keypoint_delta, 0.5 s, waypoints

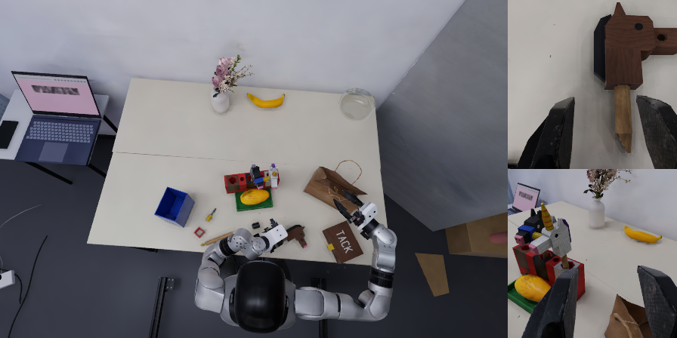R 285 846 224, -63 10 77, 77 -1 64, 38. L 111 1056 133, 60 72 34, 50 0 -87, 39. Camera 1124, 1 93 35, 100 -1 0

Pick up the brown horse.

R500502498494497495500499502 L506502492505496494502496503
